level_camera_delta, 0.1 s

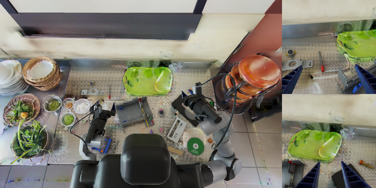R 281 859 409, -25 48 84, 97 5 25, 42. L -218 1020 397, 15 25 96, 99 -2 -15, 103. Camera 1171, 2 91 41, 100 -2 0

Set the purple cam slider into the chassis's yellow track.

R467479476484499495489
